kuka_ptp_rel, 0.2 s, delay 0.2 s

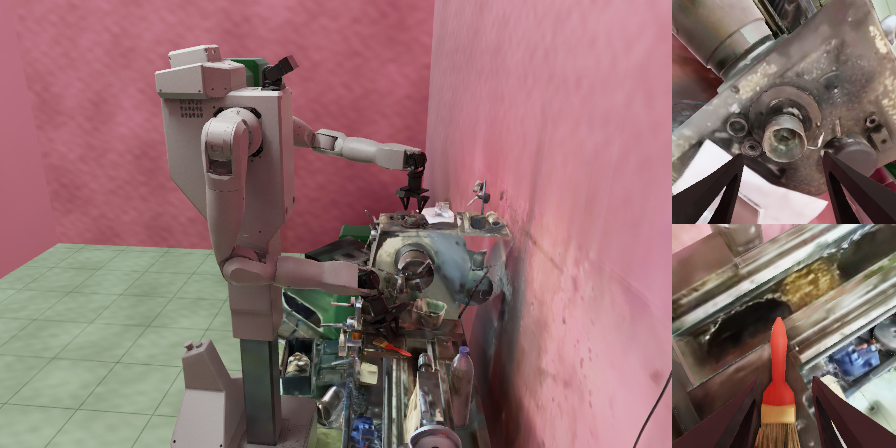R joints 5 4 13 84 -38 -30 -53, 509 -127 66, 46 -27 -85, -51 -86 0, 45. L joints 41 61 -49 -91 -22 -13 87, 574 405 354, -1 0 -100, -81 59 1, 67. Torso joints -80. Base. Head 5 60. Camera 498 -1634 1024, -11 93 -34, 99 12 0

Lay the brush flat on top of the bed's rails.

R: PTP_REL {A1 -0.58, A2 0.00, A3 0.00, A4 -1.17, A5 0.00, A6 0.15, A7 0.47}
R: GRIP(44.9)
L: GRIP(68.3)
